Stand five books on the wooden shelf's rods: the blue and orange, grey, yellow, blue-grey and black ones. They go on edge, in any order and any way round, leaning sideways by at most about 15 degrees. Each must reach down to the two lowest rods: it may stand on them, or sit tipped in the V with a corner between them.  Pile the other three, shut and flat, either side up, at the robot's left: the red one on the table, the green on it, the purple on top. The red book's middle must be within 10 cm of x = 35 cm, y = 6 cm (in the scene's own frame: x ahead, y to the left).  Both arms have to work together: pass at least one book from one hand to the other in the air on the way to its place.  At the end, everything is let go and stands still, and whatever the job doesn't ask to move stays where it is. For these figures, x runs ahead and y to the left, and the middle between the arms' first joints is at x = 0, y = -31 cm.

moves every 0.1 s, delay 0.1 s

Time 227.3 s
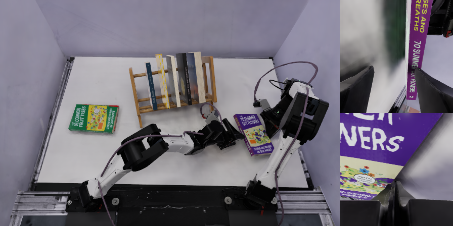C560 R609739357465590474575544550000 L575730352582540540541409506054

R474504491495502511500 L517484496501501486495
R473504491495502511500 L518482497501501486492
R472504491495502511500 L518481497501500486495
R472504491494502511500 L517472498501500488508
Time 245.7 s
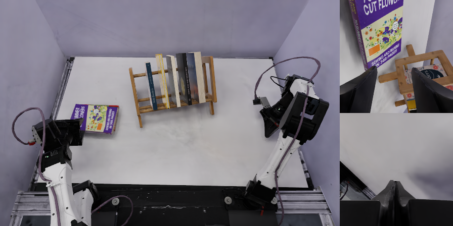C560 R605732355456585470571553547000 L411701356485561578507422562049

hold
R495491499504498498515
R489483497509496496515
R486477496512495495540
R486470502516494493540
R488471507517494493540
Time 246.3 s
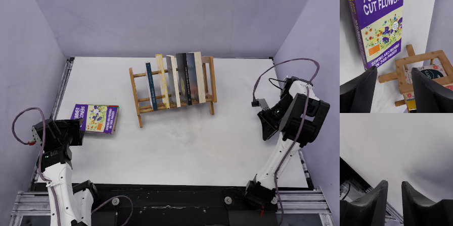C560 R601728352459587473571549551043 L411701356485561578507422562049

R488476505516494493540
R492486504511496496536
R496493505508497497524
R500497508506498498507
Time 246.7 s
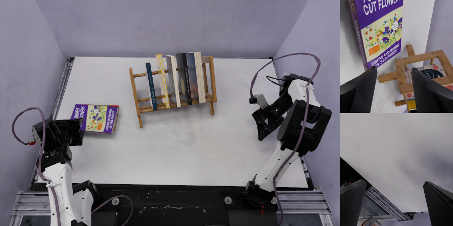C560 R598722352463591481570541558090 L411701356485561578507422562049

R500499507504499498500
R500499506503499498500
R500499505503499499500
R500499504503499499500
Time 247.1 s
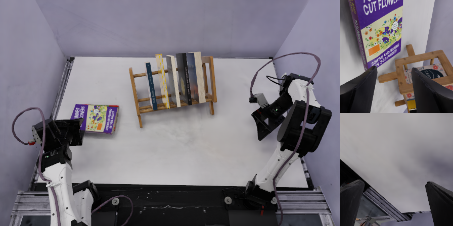C560 R598722353464591482570540559091 L411701356485561578507422562049

R500498503
R500498502
R500498501
hold
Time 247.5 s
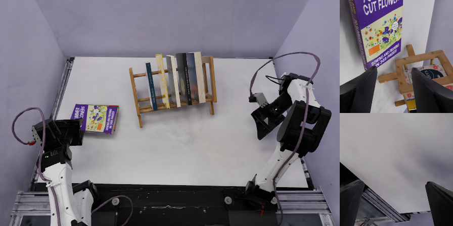C560 R598722354465592484571538560091 L411701356485561578507422562049

hold
hold
hold
hold
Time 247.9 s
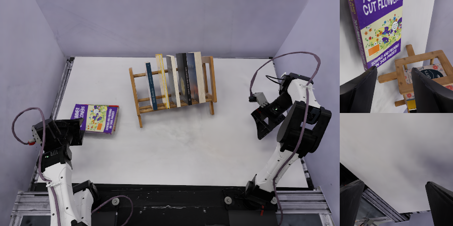C560 R598722354465592484571537560091 L411701356485560578507422562049

hold
hold
hold
hold
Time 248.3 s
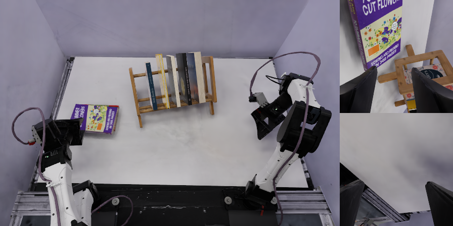C560 R598722354465592484571538560091 L411701356485560578507422562049

hold
hold
hold
hold
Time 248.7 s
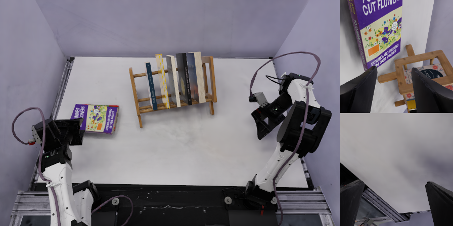C560 R598722354465592484571538560091 L411701356485560578507422562049

done
